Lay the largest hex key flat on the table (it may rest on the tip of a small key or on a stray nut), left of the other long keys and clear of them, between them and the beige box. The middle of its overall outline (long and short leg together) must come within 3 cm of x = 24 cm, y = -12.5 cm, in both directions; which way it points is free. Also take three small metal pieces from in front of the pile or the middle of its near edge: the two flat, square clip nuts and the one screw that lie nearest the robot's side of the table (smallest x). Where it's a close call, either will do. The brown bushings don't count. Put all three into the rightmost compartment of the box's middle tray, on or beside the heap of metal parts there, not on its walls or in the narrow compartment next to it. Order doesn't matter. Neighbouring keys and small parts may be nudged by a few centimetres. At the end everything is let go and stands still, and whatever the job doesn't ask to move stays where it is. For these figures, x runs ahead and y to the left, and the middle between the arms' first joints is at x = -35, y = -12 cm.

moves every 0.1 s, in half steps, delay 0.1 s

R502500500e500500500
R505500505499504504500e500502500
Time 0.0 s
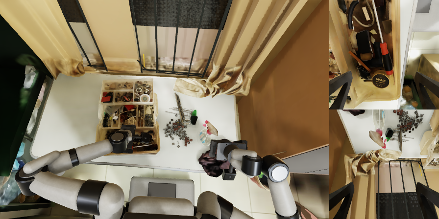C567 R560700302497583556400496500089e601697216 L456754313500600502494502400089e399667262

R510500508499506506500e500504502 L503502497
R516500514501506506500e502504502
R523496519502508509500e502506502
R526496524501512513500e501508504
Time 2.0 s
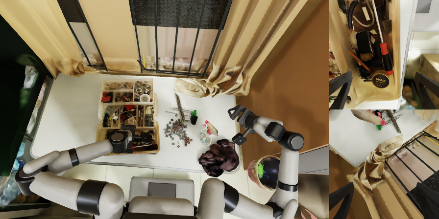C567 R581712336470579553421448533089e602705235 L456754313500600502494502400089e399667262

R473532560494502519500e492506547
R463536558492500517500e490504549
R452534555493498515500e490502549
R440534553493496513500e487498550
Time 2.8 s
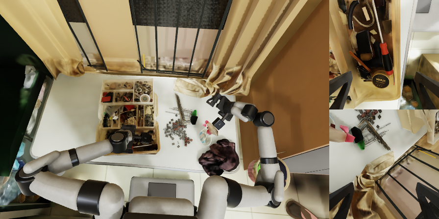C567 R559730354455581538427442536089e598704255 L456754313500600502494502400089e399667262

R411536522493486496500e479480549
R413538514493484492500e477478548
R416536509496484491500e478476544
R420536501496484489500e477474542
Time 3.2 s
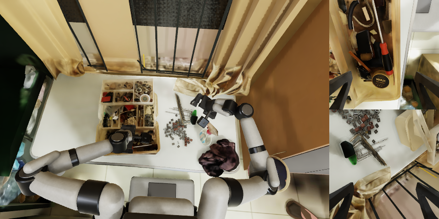C567 R541740357455585527421448531089e594700264 L456754313500600502494502400089e399667262

R427540495497484485500e477472540
R435540490497484483500e476470538
R443540488500484482500e476470536
R454538486500482480500e475468531
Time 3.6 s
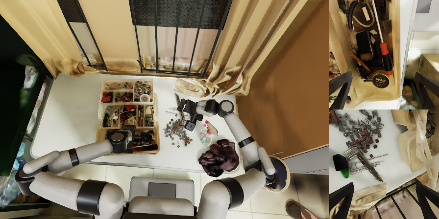C567 R527749353462591518412459522089e590695272 L456754313500600502494502400089e399667262

R463538482500482480500e475468530
R471536484502484480500e476470526
R481536484505484478500e479470522
R489534485505484478500e479472520
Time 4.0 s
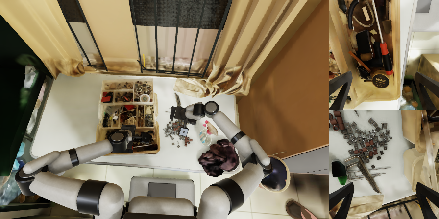C567 R520758348475596513404473509089e585688277 L456754313500600502494502400089e399667262

R495530487504486480500e480474516
R500528490504488480500e483474515
R506526489506488483500e483476513
R508522493505488485500e486480509
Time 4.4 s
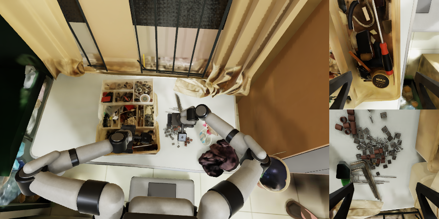C567 R520765343488598513401488498089e582683280 L456754313500600502494502400089e399667262

R509518496505490487500e486482509
R509514498504492489500e488486508
R507512497504494491500e491490506
R505508503503498495500e493494505
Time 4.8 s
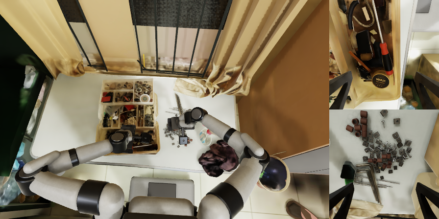C567 R523768341496599514400498491089e580679281 L456754313500600502494502400089e399667262

R502506502501498496500e493496505
R499504504e495500503
R497502503
R500504502
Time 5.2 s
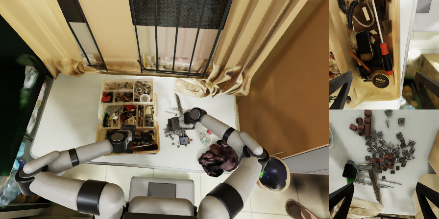C567 R523769341499599515401500490089e579678282 L456754313500600502494502400089e399667262

R499504504
R499504504
hold
hold
hold
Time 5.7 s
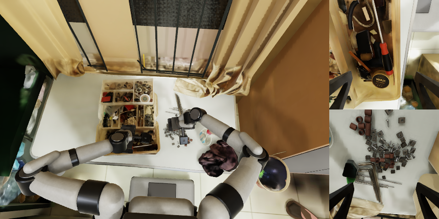C567 R523769342499599515401501489089e578679282 L456754313500600502494502400089e399667262

hold
R503518523510498502483
R508534549518496504483
R516556571525494505466
R516566581529492506476
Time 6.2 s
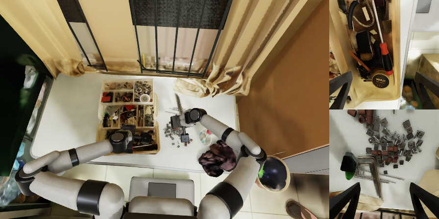C567 R525773349497597525401501486065e577682283 L456754313500600502494502400089e399667262

R512568578531492507463
R507566573529492508477
R501560551517494506484
R497554534507498504500
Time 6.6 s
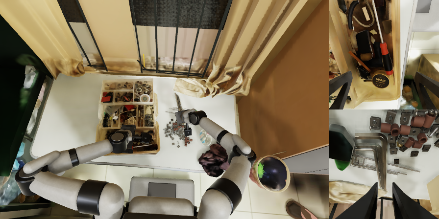C567 R529786366493589544402501481020e573692285 L456754313500600502494502400089e399667262

R488546520
R485542513
R489526504
R494510499
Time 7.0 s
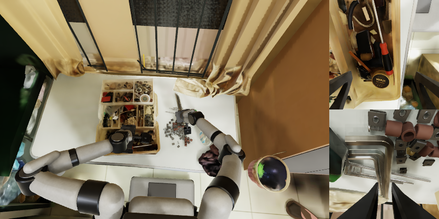C567 R529795370491588546402501480019e566699287 L456754313500600502494502400089e399667262

R496498501
hold
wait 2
R500502500
R500506498
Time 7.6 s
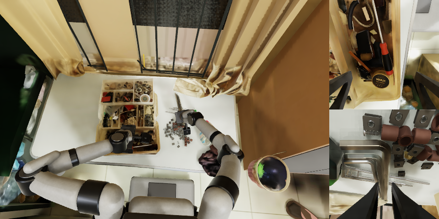C567 R528795370491588546402500480019e566700287 L456754313500600502494502400089e399667262

R499512496
R500514492
R500514492
R500512492
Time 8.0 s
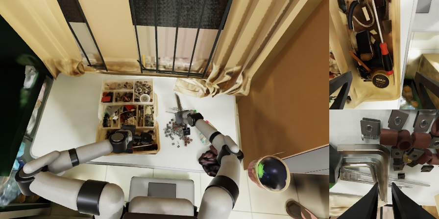C567 R528797369491588546402500481019e566700287 L456754313500600502494502400089e399667262

R502512492
R504512493
R504514491
R504514491
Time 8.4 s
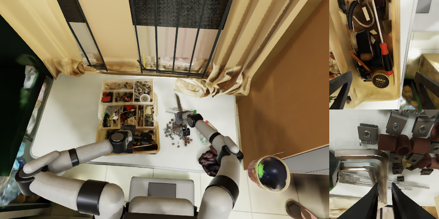C567 R528798369490588547402500481019e566701286 L456754313500600502494502400089e399667262

R502516490
R504516489
R504516489
R503518486
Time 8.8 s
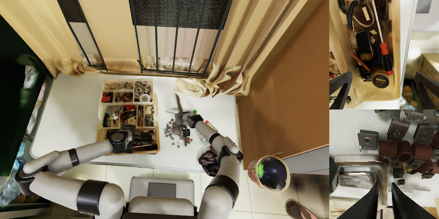C567 R528799368490588547402500481019e566702286 L456754313500600502494502400089e399667262

R501520484
R500500500500500500500
hold
hold
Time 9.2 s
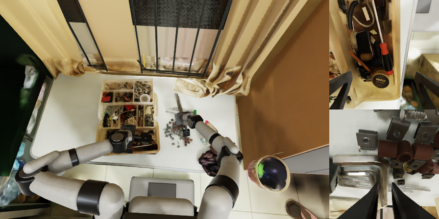C567 R528799369490587548402499481019e566702286 L456754313500600502494502400089e399667262

R502502498
R502506498
R502506498
R500506498500500500481
R501508496500500500481
R501508496500500498492
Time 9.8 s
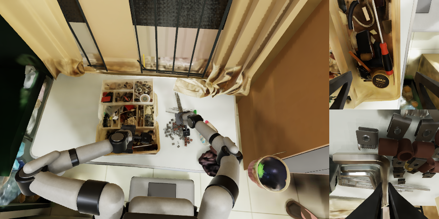C567 R528799369490587548402499481009e565702286 L456754313500600502494502400089e399667262

R501508496498500498492
R499508494498500500492
R499508494
R501506494
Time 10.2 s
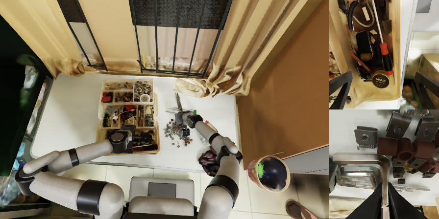C567 R528799369490587548402499481008e565702286 L456754313500600502494502400089e399667262

R501506494
R501506494
R501506496
R501488496
R501472496
R498458500
R496448509
R477450524
